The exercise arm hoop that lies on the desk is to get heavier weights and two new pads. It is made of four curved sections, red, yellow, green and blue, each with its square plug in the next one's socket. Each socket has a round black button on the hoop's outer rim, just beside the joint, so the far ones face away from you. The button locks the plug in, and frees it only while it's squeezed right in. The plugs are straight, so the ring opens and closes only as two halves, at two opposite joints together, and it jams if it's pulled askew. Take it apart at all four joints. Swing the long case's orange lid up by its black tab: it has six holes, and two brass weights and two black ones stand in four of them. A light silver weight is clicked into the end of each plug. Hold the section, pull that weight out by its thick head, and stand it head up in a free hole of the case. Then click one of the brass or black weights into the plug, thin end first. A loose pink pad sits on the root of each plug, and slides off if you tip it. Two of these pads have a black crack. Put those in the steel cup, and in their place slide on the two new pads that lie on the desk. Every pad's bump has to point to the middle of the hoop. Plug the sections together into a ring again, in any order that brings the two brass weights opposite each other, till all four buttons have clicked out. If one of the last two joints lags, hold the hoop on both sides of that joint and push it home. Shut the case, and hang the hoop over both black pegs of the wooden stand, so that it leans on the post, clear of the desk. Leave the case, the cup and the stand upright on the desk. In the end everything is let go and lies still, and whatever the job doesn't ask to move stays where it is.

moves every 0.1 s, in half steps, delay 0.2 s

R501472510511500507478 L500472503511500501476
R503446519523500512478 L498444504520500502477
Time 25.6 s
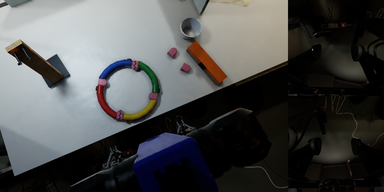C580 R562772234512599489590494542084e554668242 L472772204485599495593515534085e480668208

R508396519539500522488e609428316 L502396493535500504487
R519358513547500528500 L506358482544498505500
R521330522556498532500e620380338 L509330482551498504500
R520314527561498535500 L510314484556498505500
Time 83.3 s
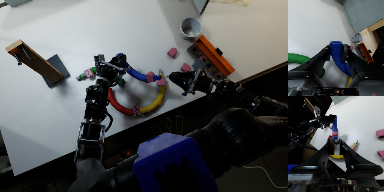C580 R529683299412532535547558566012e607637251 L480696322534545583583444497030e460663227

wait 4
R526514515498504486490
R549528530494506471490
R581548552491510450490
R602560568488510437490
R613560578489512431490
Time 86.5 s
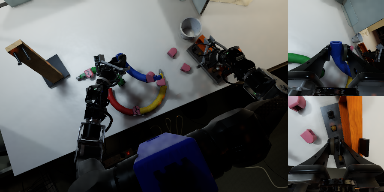C580 R574717328483593532588500547011e599641270 L480696322534545583583444497030e460663227

R499512498
R502506499
hold
hold
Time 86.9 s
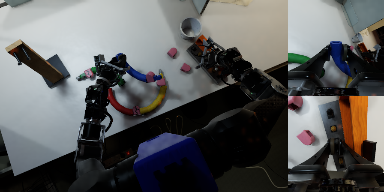C580 R573720328483593532588501547011e598642270 L480696322534545583583444497030e460663227

hold
R499500498502500499514
R500500500502500499513
R500502497500500500510
hold
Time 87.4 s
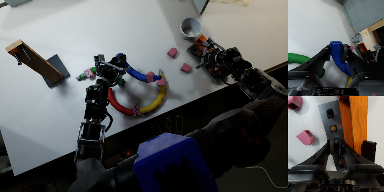C580 R574720328483593532588500547018e597642270 L480696322534545583583444497030e460663227

hold
hold
R500480500
R502460499
R512460495503500500500
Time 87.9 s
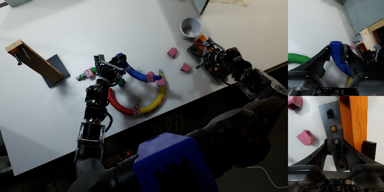C580 R573720328482593532588501547023e598642270 L480696322534545583583444497030e460663227

R522468489506500500500
R532488470507500502500
R539498459510500502500
R534522466
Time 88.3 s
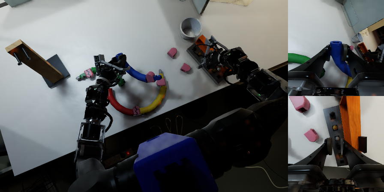C580 R574714326480592534588502547023e602638268 L480696322534545583583444497030e460663227

R522538476
R508538494
R499532498
R495516504
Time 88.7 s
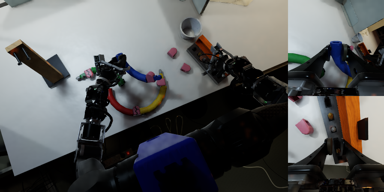C580 R579717321480591538588500547023e605637264 L480696322534545583583444497030e460663227

R495504504
hold
hold
hold
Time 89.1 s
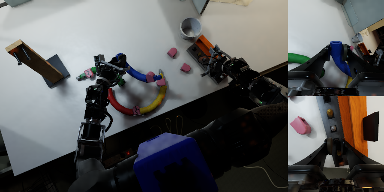C580 R579720321480591538589500546023e603639264 L480696322534545583583444497030e460663227

R498502501500500500477
R498502501500500500477
R500502500500500500489
R500502500500500500489
R503492500500500500489
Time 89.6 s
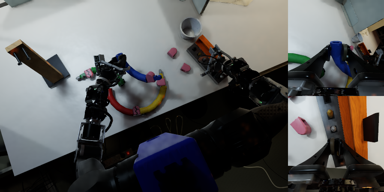C580 R579720322480590538588500547012e603639264 L480696322534545583583444497030e460663227

R506482500
R507466502
R507456502
R505456503
R507460502
R508476501
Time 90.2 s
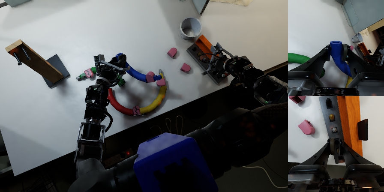C580 R578716322479590538588501547012e605636264 L480696322534545583583444497030e460663227

R508490501
R506498500
R504496502
R504496502
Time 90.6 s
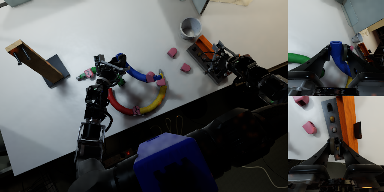C580 R579711321479590538588501547012e608632264 L480696322534545583583444497030e460663227

R504496502
R504496502
R501498502
hold
hold
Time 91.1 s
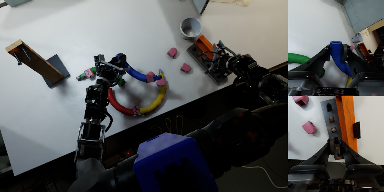C580 R579711322479590538588500547012e608632264 L480696322534545583583444497030e460663227

hold
R479486491503498513490
R459472480503496526490
R435456460505490540490
R418446449506486550490
R410440440505484556490
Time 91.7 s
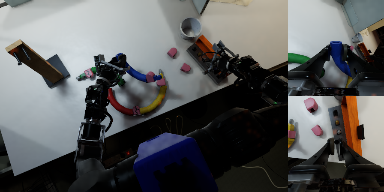C580 R573706320468586540587510548012e609630262 L480696322534545583583444497030e460663227

R410440437505486556490
R407438437505486556490e504512455
R406438438505486559490e496530451
R412444446505490556490
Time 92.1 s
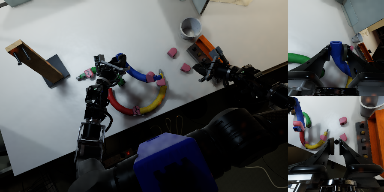C580 R555693310434564539572538558012e612627257 L480696322534545583583444497030e460663227

R422448451506492550490
R432468466504494536490
R442488478502496524490
R454502492502498514490
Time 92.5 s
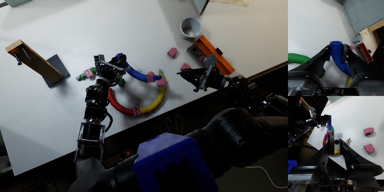C580 R538682301413535536550557565012e610633250 L480696322534545583583444497030e460663227

R463510500501500507490
R479508502e491514511
R490502503e498502513
hold
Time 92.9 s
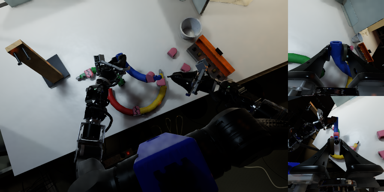C580 R530682298410527535544561566012e607639248 L480696322534545583583444497030e460663227

hold
hold
hold
R488508502
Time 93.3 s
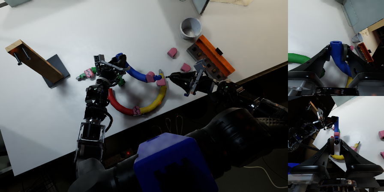C580 R529683298410527534543561566012e606639249 L480696322534545583583444497030e460663227

R479516502
R473516502
R476512502
R486506502
R493502501
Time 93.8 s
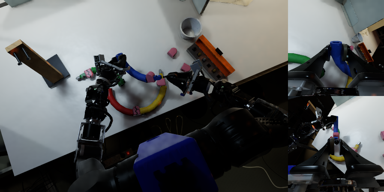C580 R526685299410527535544561566012e604642249 L480696322534545583583444497030e460663227

hold
hold
hold
hold
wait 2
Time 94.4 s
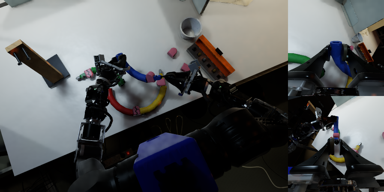C580 R525685299410526535543561566012e603643249 L480696322534545583583444497030e460663227

hold
R499502498501500502490
R500502497
R500502497
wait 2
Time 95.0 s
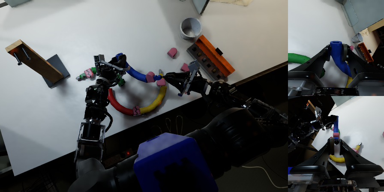C580 R525686299410526535544561566012e603644249 L480696321534545583583444497030e460663227

hold
R494504500
R486508499
R476512499
R472516500
R472516500
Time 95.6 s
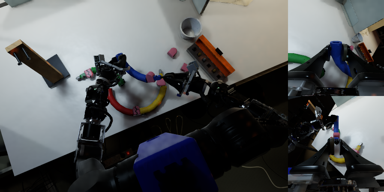C580 R523687299410525535543561567012e602645249 L480696321534545583583444497030e460663227

R472514500
R483508501 L504496502
R490504498 L510494502
R493502495 L515492503
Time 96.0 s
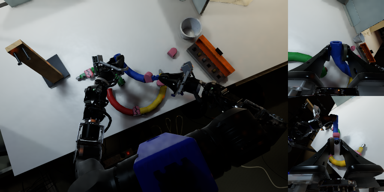C580 R519689299410525536544561566012e598649249 L478697321531546583584445499030e460663226

R493502495 L514494501
R493502495 L514494501
R493502495 L514494501
R495502494 L513494502
R495502494 L513492502
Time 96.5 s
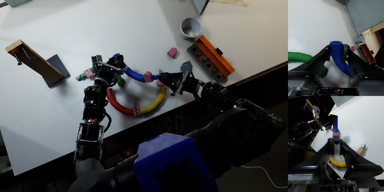C580 R519690300410525536544561566012e598649249 L477697321531546583584446499030e459663226

R495502494 L513494502
R495502494 L513494502
R495502494 L514494501
R495502494 L514494501
R495502494 L513494502
R495502494 L513494502
R495502494499500498529 L513494502
R495502494499500498529 L514494501
R496502495500498500521 L506498500
L476512497495494507490
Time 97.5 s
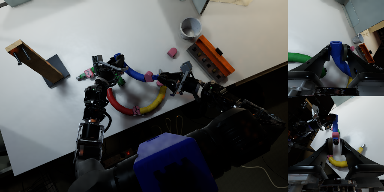C580 R518690299410526536544561566027e598649249 L480695322534544583582443496030e460663227

R501498504 L473514496495492507490
L479510497498496504490
L487506498
R521484500 L492504499
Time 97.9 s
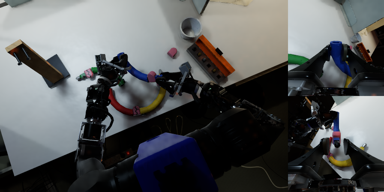C580 R518691299410526535544561566039e598649249 L482695322535544583582443496030e461663227

R543470498
R561464495
R567466493
R552486506494496484500 L479510478491504511490
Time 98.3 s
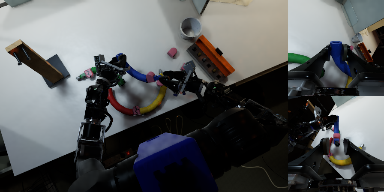C580 R521687299410525536543561567039e600647249 L480696321534545583583444497030e460663227

R534506521490492472500 L458520460481510518490
R523522549488486455500 L425532433470514530490
R517530572486480443500 L407540414464518538490
R513526583489480444500 L393540407461520544490
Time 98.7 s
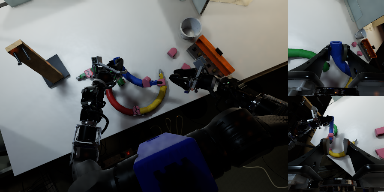C580 R531686301413539530549559564039e607637254 L475699316534554577587450497030e455662224

R511518588494484450500 L390538407461522544490
R503508568497490466500 L390534410460522542490
R497500552499494480500 L391534408460522542490
R495498525499496493500 L400532419464518538490
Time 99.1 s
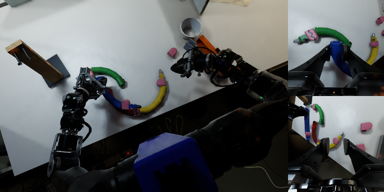C580 R535693313432572513560545567039e603636268 L456708297525581553597475494030e443656218

R496498511e487518498 L408530426467516536490
Re491518489 L438540448478512524490
L461550470486506514490
R502506496 L486550486492502506490
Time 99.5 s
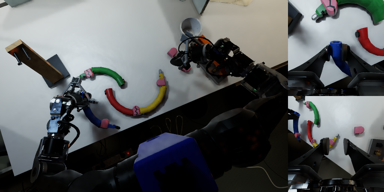C580 R535692318436576512561540568039e600638272 L439715282508595530599496484030e436650216

R502504499 L500542497
L507522505
L504508502
hold
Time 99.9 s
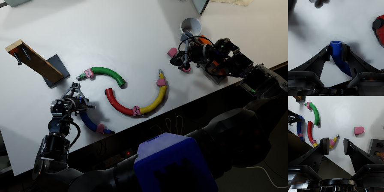C580 R535693318436576512561541568039e599639272 L435724278504596526599500483030e436651217

hold
hold
hold
hold
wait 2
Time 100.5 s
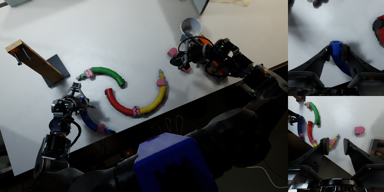C580 R535693318436576512561541567039e599639272 L435724279505596526598500483030e437651217

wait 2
L500500500500500500532
L500500500500500500532
L500500500500500500526
L500502500500500500508
hold
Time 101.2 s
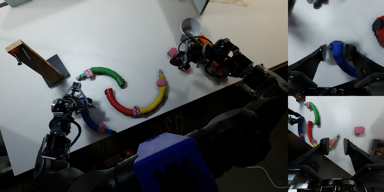C580 R535693318436576512561541567039e599639272 L435724279504596526598500483056e437651218

hold
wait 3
L502472499
L502446499
L519442513502490499500
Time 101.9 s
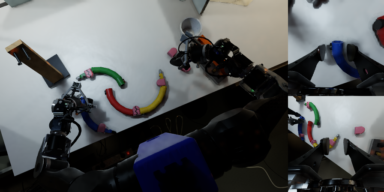C580 R535693318436576512561541567039e599639272 L436724279505597525598500482061e437651218

L532454520501478502500
L577464542503464500500
L617472561503456497500
L645486569505454493500
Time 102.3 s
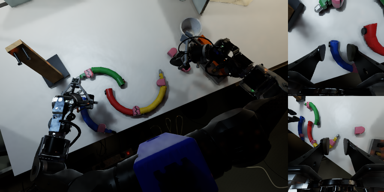C580 R535693318436576512561541567039e599639272 L439714282499597525600502494061e437651218

L646496571505452493500
L637506563502456493500
L624514557500460494500e627534563
L589512543500470497500e609524542
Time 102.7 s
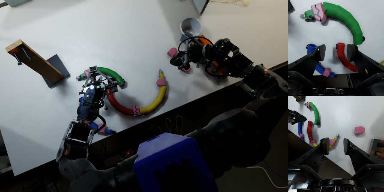C580 R535693318436576512561541567039e599639272 L459712292491596525597502526061e449658227

L573512525499478490500
L538510505498490494500
L510506499
L499504496
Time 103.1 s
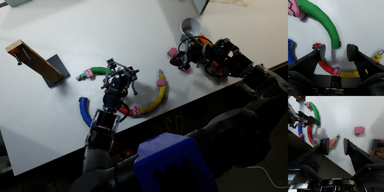C580 R535693318436576512561541567039e599639272 L478714302488597523589500546061e468662237

L497502497
hold
L499502496
L499502496
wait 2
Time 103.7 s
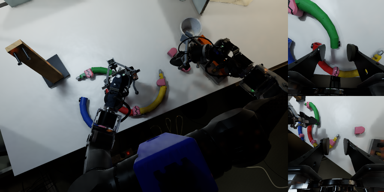C580 R535693318436576512561541567039e599639272 L478714301488597523589500546061e469662237

hold
L496518501
L494536502
L499546496
L506542495e531506497
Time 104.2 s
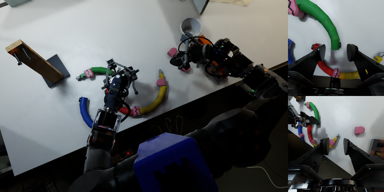C580 R535693318436576512561541567039e599639272 L477716302487596524588501547061e470663237

L507534496e530504498
L512530495
L510516497
L507506499
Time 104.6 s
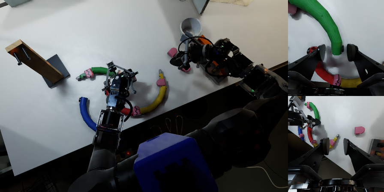C580 R535693318436576512561541567039e599639272 L476723301487596523588501547061e474663237

L506502500
L506502500
L504500502
L506500500
L504500502
hold
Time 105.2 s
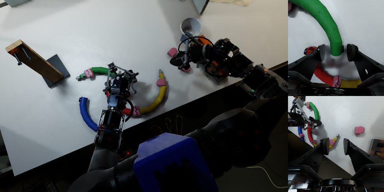C580 R535693318436576512561541567039e599639272 L477725301487597523588501547061e475663237

hold
hold
hold
L502500499500502500460
L504502499500502500460
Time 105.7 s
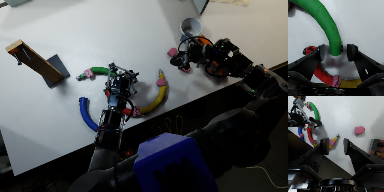C580 R535693318436576512561541567039e599639272 L477725301488597522588500547061e475663237

L502500499501502502460
L500500500501500502470
L500500500500500500471
L502500499500500500471
